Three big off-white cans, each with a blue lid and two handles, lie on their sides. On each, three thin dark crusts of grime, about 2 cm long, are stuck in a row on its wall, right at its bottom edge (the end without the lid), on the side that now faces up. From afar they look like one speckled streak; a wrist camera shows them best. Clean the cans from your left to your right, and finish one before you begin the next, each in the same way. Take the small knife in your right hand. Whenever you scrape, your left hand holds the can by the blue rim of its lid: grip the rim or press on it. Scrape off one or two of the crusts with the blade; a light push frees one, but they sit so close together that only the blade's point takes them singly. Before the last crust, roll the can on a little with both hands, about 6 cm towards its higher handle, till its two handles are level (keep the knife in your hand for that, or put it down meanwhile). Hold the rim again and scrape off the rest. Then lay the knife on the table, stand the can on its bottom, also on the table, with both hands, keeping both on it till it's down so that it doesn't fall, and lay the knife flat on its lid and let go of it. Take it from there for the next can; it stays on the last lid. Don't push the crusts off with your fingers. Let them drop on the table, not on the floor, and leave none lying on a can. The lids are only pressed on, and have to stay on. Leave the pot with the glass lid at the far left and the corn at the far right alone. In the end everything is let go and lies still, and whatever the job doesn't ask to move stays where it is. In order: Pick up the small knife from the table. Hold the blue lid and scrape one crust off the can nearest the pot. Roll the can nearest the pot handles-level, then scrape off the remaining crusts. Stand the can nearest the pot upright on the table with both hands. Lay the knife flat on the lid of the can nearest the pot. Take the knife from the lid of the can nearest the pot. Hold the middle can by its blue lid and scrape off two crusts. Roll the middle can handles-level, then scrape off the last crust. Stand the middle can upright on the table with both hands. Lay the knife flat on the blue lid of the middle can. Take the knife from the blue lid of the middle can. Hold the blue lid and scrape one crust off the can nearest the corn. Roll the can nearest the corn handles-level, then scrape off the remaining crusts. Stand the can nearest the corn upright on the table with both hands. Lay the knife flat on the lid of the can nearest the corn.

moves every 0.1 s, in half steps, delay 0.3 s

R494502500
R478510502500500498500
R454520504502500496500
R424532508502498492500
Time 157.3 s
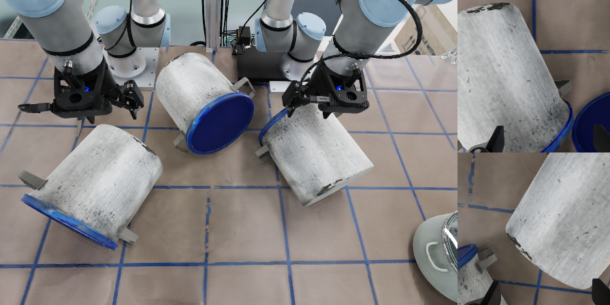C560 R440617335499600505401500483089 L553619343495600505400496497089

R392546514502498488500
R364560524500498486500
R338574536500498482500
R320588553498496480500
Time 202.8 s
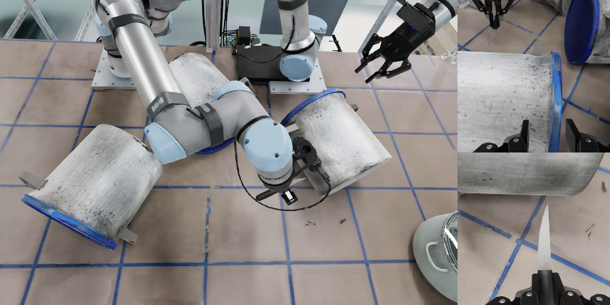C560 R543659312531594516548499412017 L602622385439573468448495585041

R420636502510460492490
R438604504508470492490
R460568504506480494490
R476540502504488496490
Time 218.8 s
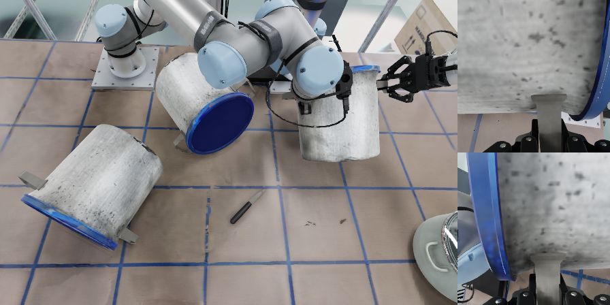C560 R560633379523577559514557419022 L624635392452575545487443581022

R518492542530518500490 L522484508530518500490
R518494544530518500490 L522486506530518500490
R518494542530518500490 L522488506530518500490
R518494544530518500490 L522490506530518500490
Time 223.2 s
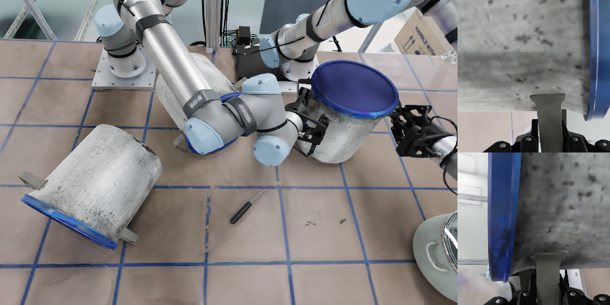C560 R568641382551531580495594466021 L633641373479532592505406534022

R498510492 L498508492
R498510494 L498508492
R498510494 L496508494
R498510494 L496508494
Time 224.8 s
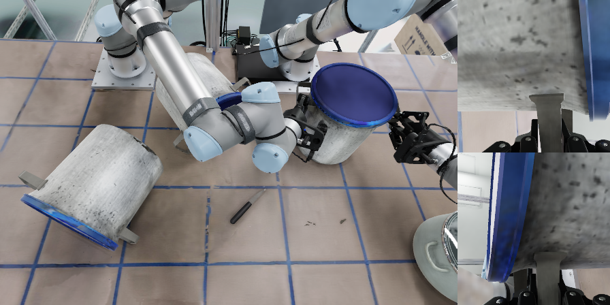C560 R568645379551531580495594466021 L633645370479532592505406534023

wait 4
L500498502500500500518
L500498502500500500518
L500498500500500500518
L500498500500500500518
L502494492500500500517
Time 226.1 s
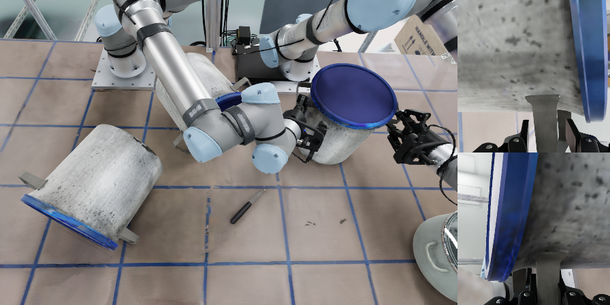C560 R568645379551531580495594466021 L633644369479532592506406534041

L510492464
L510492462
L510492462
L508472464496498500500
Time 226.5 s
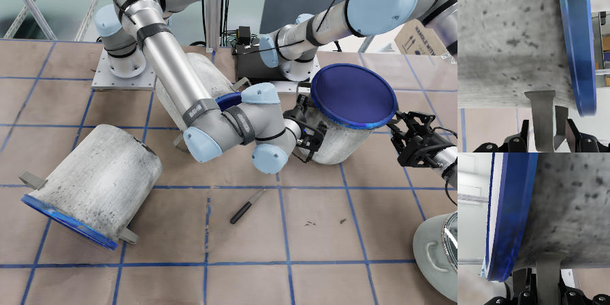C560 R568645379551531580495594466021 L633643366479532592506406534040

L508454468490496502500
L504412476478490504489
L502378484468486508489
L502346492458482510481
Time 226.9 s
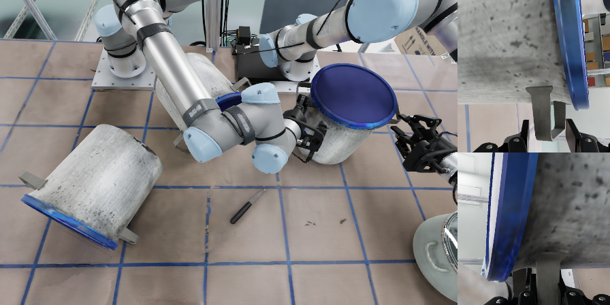C560 R568645379551531580495594466021 L634641362479533592505406535040

L502328496452480510481
L502318496450480510478
L502358498462484508483
L500356498462484508487
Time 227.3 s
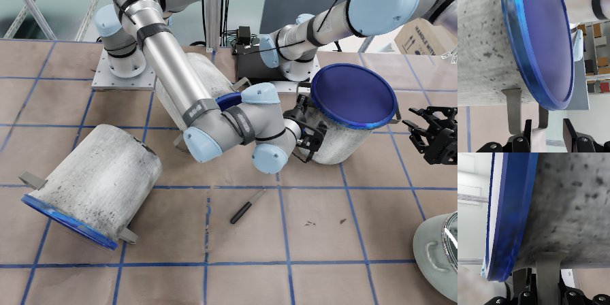C560 R568645379551531580495594466021 L635628359473542587506411545032

L500352498460484508484
L500338498456482508487
L500346498458484508488
L500360500462484506488
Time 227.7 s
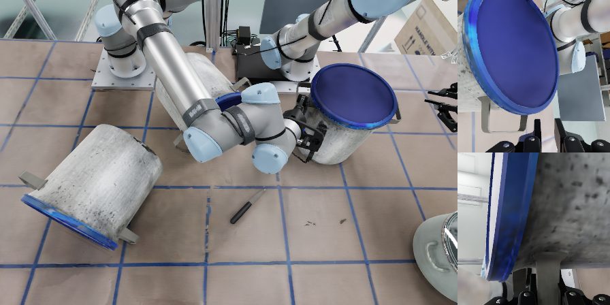C560 R568645379551531580495594466021 L635609359465555575506421561015

L500400500472488504491
L502436500482492502500
L502466500490496502500
L502484500494498500500
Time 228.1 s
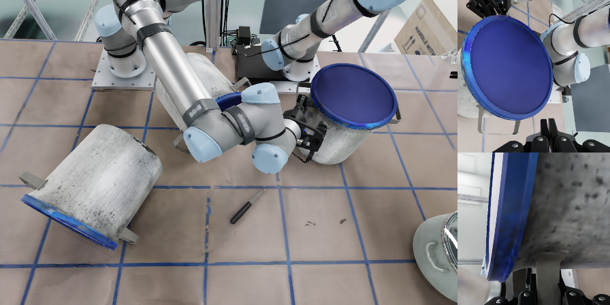C560 R568645379551531580495594466021 L634591358458566563504432573004

L502492500
L504498500
hold
hold
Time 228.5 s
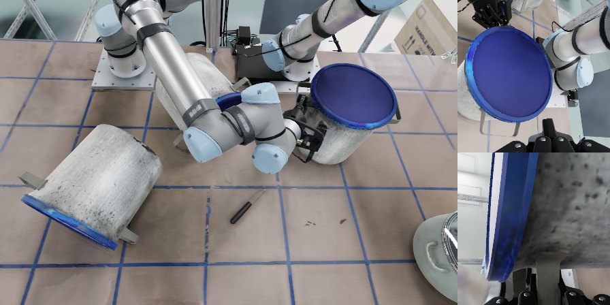C560 R568645379551531580495594466021 L634585359456569558502437577001

hold
hold
R500502500500500500520
R500502500500500500520
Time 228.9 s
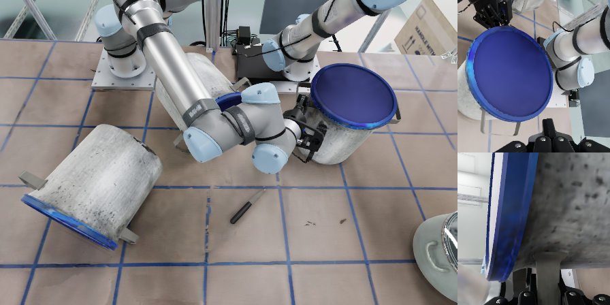C560 R568645379551531580495594466021 L635584359456569557502437578001

R500500498500500500520
R498500498500500500520
R494496490500500500512
R490494484
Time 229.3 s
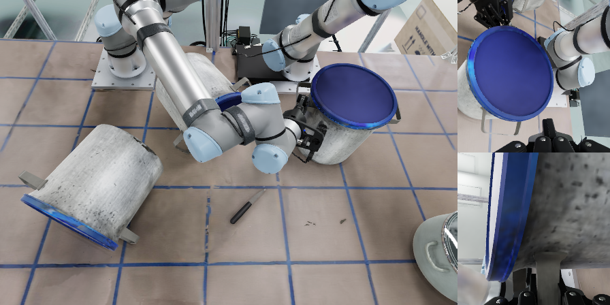C560 R568645379551531580495594466025 L635584358456569557502437578001

R486490476
R482488470
R480488468
R478486466
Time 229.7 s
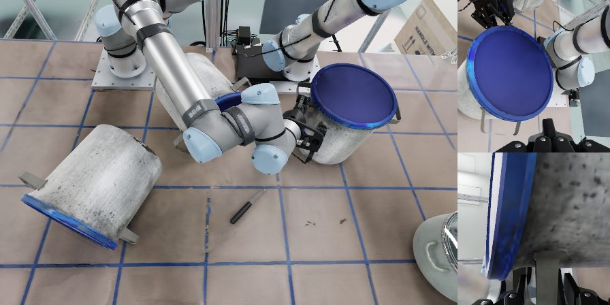C560 R567645378551531580495594467041 L635585359456569557502437578001

R478486466
R478486466
R470474452494498496500
R462460440488494492500
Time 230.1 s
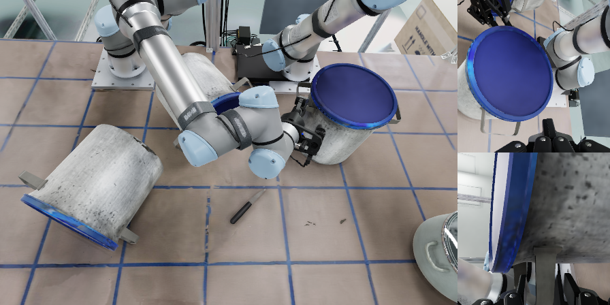C560 R565643375551531580495594467041 L635585359456569557502437578001

R456450432484492488500
R454442428480490486500
R464454444484492488500
R474468462488496492500
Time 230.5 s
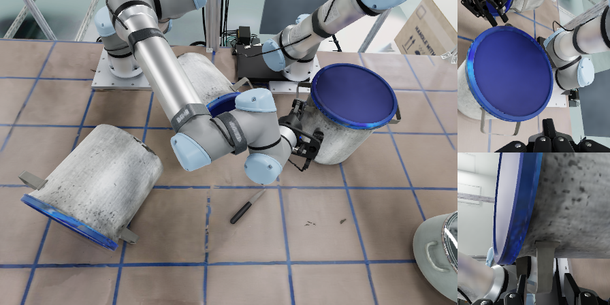C560 R562641370551532580497593465041 L635585359456569557502437578001

R486482478494498494500
R492490488
R496494494
R498496496
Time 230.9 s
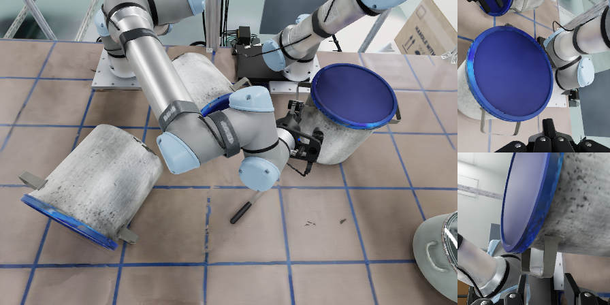C560 R558635363550535579502591458041 L635585359456569557502437578001

hold
hold
hold
hold
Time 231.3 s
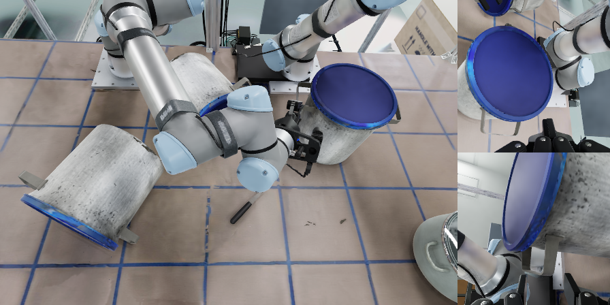C560 R557634362550535579504591458041 L635585359456569557502437578001

hold
R496510494496498498500
R486532478484492490500
R472566450466484478500
R452606418446476466500
R432644386426464454500
R414676356410456446500
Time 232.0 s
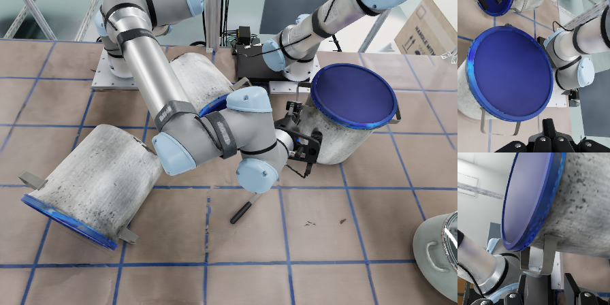C560 R556635361550536579505589456041 L635584359456569557502437578001

R397696332398446444500
R418656364420456458500
R410658356416452460500
R404656350414450464500
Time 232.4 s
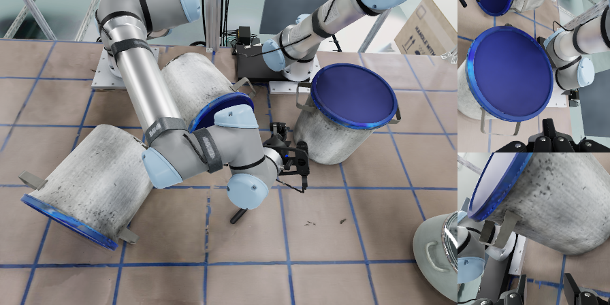C560 R549651348547549573527571435041 L635584359456569557502437578001

R396658340412446466500
R394650342414446472500
R402628360424452478500
R422596392442462486500
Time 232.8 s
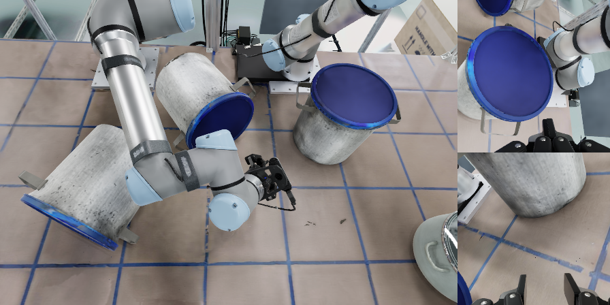C560 R538670330544565561552538423041 L635584359456569557502437578001

R448562428462476492500
R468536458478486496500
R484520478488492498500
R492510490494496498500
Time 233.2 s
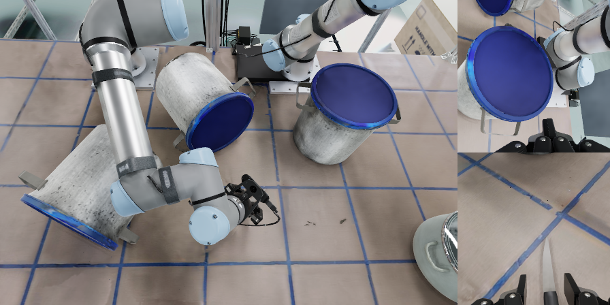C560 R527686313541579547569507428041 L635584359456569557502437578001

R496506496
R498504498
hold
hold
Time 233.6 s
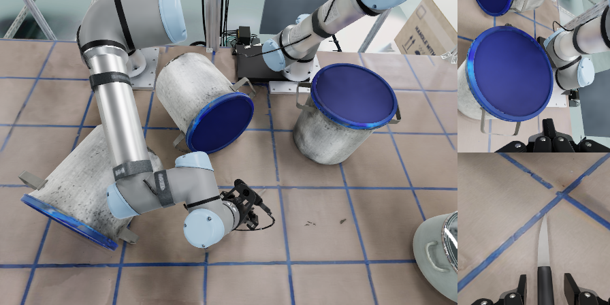C560 R524689310540581543572501431041 L635584359456569557502437578001

hold
hold
R502502502
R504504504
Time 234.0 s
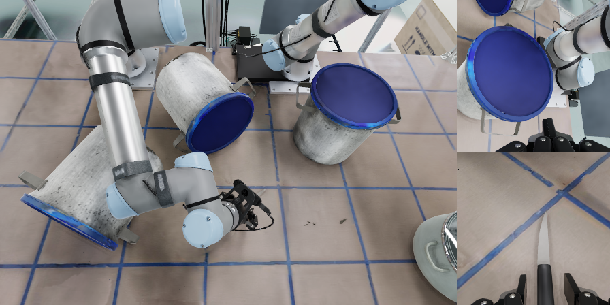C560 R524690309540581542573500431041 L635584359456569557502437578001

R504504504
R506506506
R508506506
R508508506
R508508506
R506506506
R506506506
R506504504
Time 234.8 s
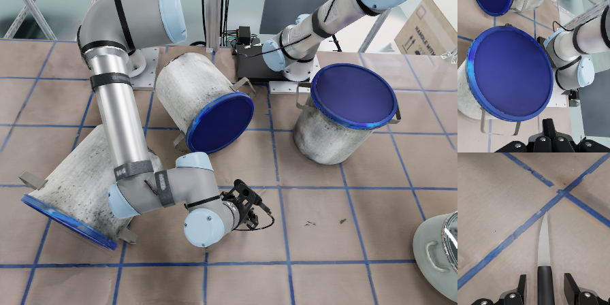C560 R524690310540581542573500431041 L635584359456569557502437578001

R506506504500500500489
R506506504500500500489
R504506504500500500489
R504506502
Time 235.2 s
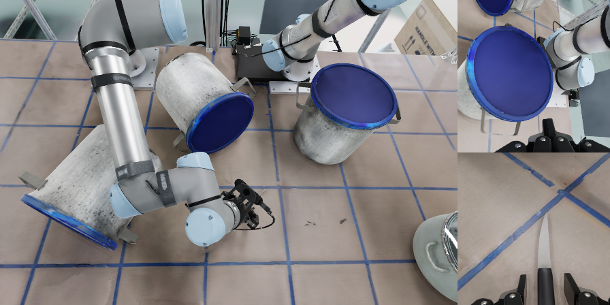C560 R525691310540581542573500431041 L635585359456569557502437578001

R502506502500500500495
R502506502
R502508502
R502506502
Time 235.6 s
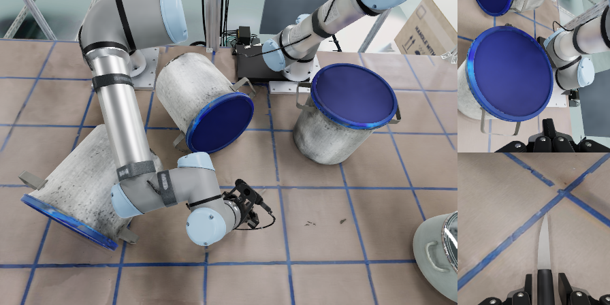C560 R525692311540581542573500431030 L635585359456569557502437578001

R502506502
R502504500
hold
hold
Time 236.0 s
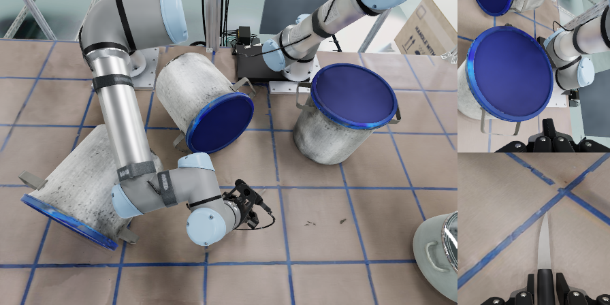C560 R525693311540581542573500431026 L635585359456569557502437578001

hold
hold
hold
R502502502
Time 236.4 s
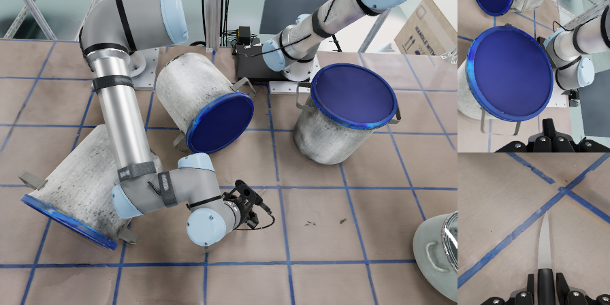C560 R526693311540581542573500431026 L635585359456569557502437578001

R500504502
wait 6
R500502500
R500504500
R500504500
R500504500
R500504500
R500504500
R500504500
R498504500
R498504500
R498504500
hold
R498502500
R498502500
R498500500
R500500500500500502475
R500500502500500502475
R500500502500500502475
hold
R498492502500500500483
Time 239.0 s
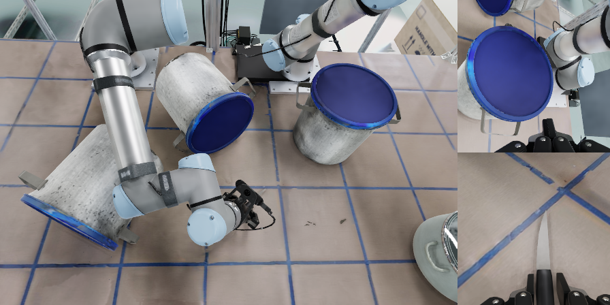C560 R526693311540581542573500431026 L635585359456569557502437578001

R498490504500500500483
R498464502500500500483
R498438502
R500420500
R500408498
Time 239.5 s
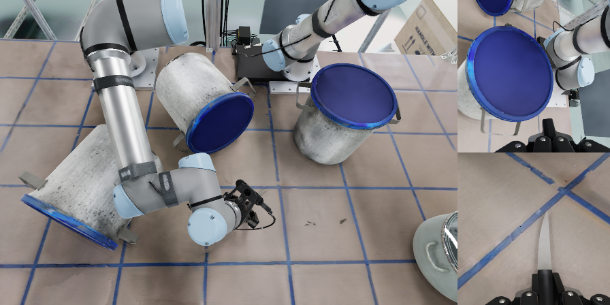C560 R526693311540581542573501431018 L635585359456569557502437578001

R500426498
R500446498
R500466498
R500478498
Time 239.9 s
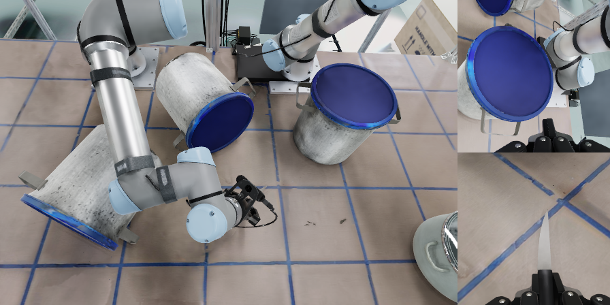C560 R525686311540581543573501431018 L635585359456569557502437578001

R500488500
R500494500
hold
R500504500
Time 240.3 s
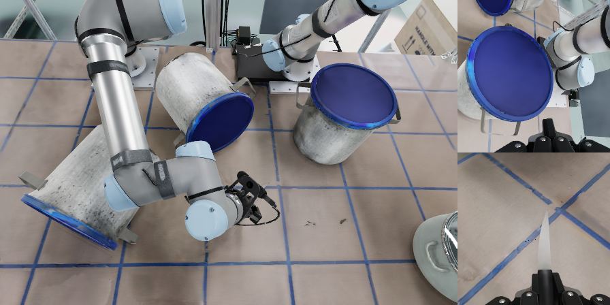C560 R525681311540581543573501431018 L635585359456569557502437578001

R500506500
R500508500
R500506500
R500506500
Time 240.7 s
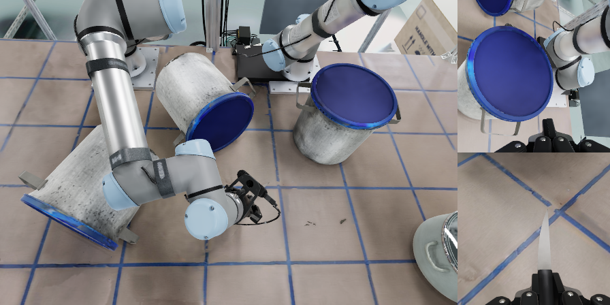C560 R526679311540581542573500431018 L635585359456569557502437578001

R500506500
R500504502
hold
hold
hold
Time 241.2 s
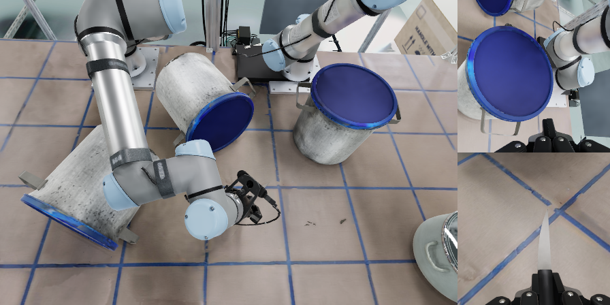C560 R526680311540581542573500431018 L635585359456569557502437578001

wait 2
L498504498498496500500
L498518494492486496500
L494536490486472492500
L492554486478458488500
L488566486474450486500
L486570486474450486500
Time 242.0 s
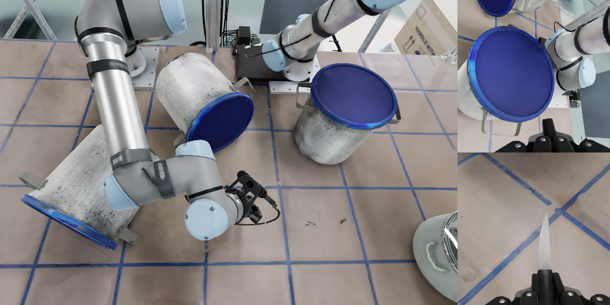C560 R526680311540581542573500431018 L635586358455570556500438578001

L488560490478458488500
L490542494484470492500
L494526498490482494500
L496512500494490496500
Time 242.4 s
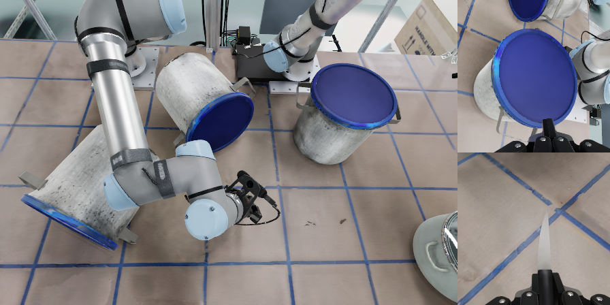C560 R526680311540581542573501431018 L633593356450577540483446582001

L498506500496494498500
hold
hold
hold
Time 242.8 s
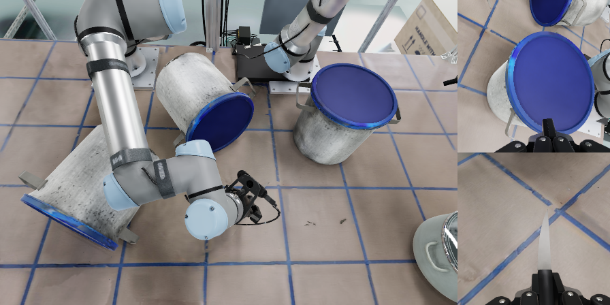C560 R526680311540581542573500431018 L632597356449580531473451583001

hold
hold
hold
hold
